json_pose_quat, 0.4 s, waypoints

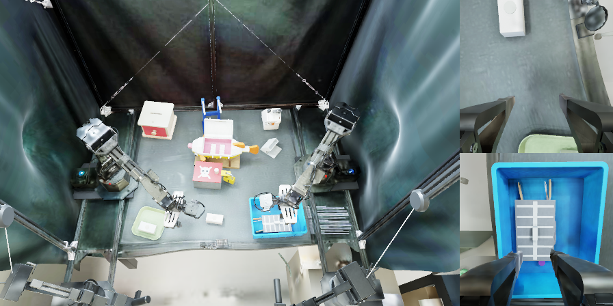R -238 -254 142, 1 17 -99, 100 1 1, 29. L -210 154 57, -5 -28 -96, -97 23 -1, 56. Camera -690 -14 1340, 53 -3 -85, -4 -100 1
{"right": {"position": [-0.238, -0.254, 0.142], "rotation": [0.056, -0.700, -0.709, -0.061], "gripper": 0.029}, "left": {"position": [-0.210, 0.154, 0.057], "rotation": [0.109, 0.612, -0.777, 0.094], "gripper": 0.056}}

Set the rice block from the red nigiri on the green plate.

{"right": {"position": [-0.240, -0.253, 0.144], "rotation": [0.060, -0.700, -0.709, -0.062], "gripper": 0.030}, "left": {"position": [-0.201, 0.065, 0.060], "rotation": [0.117, 0.630, -0.761, 0.097]}}
